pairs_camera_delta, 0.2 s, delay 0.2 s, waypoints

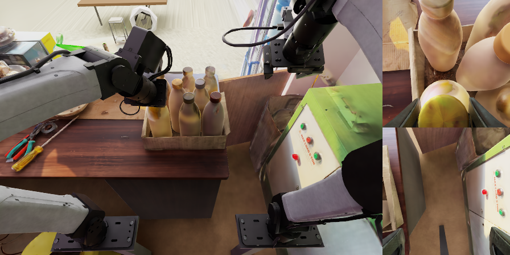R 230 -135 476, 12 25 96, 99 3 -13, 73. L -107 -88 544, 6 -2 100, 100 6 -6, 41. Camera 568, -2 -62 -78

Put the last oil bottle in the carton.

R: position x=+0 y=+0 z=+0 rotation rx=+0.2 ry=+0.0 rz=-0.2 grip=+1 | L: position x=+1 y=+2 z=+1 rotation rx=-0.4 ry=-0.4 rz=+0.1 grip=+18
